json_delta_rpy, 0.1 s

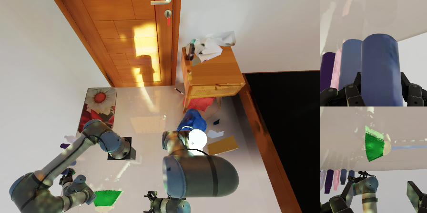R -345 74 385, 0 72 -70, -100 2 2, 76. L -124 824 81, 64 56 -53, -68 73 -4, 54. Camera -196 -46 1429, 46 0 -89, -4 -100 -2

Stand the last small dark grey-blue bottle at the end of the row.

{"left": {"position": {"x": 1.7, "y": 0.8, "z": -3.4}, "grip": 0.16}}
